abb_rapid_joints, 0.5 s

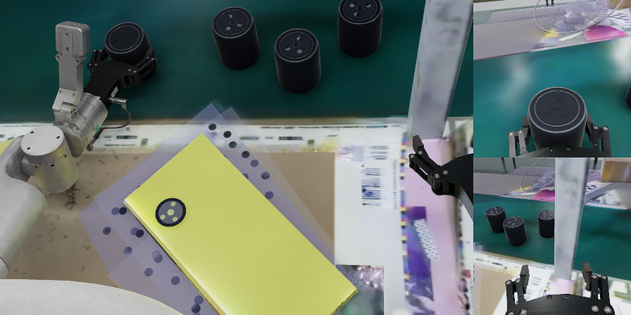R joints -41 13 30 -123 20 11 34, 363 -328 183, 94 25 -24, 27 -96 2, 71. L joints -16 11 22 -64 -17 0 1, 623 147 52, 94 -22 -26, -22 -97 0, 70. Camera -19 -197 832, 48 16 -86, 6 -99 -15
T_ROB_R: MoveAbsJ [-41.2,12.6,30.3,-123.3,20.1,11.0,33.6], vmax, fine, tool0;
T_ROB_R: g_MoveTo 70.6;
T_ROB_L: MoveAbsJ [-16.3,10.8,21.8,-63.6,-16.7,0.4,1.4], vmax, fine, tool0;
T_ROB_L: g_MoveTo 70.2;

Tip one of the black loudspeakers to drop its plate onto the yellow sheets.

T_ROB_L: MoveAbsJ [-15.9,10.8,21.8,-63.9,-16.7,0.4,1.5], vmax, fine, tool0;
T_ROB_L: g_MoveTo 70.6;
